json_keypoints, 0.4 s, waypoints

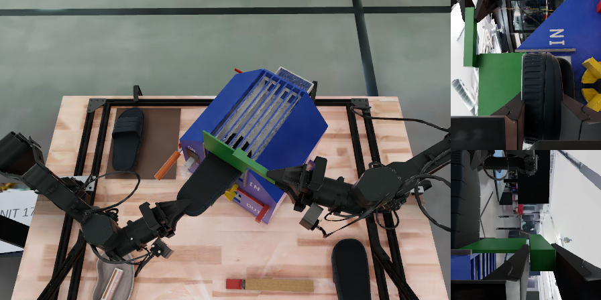R -56 -89 390, 29 96 0, 1 0 100, 16. L -81 92 273, 50 -86 8, 7 -5 -100, 18. Camera -299 -2 1020, 43 1 -90, 1 -100 -1
{"right": {"points": [-91.1, -203.5, 390.2, -55.9, -88.9, 371.7, -55.7, -88.8, 407.9]}, "left": {"points": [-141.7, 195.5, 263.6, -79.9, 91.3, 254.2, -82.6, 93.3, 292.4]}}

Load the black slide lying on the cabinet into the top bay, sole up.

{"right": {"points": [-91.3, -203.5, 390.2, -55.9, -88.9, 377.5, -55.8, -88.8, 402.0]}, "left": {"points": [-113.4, 159.0, 256.6, -47.2, 58.2, 258.1, -49.7, 59.7, 281.6]}}
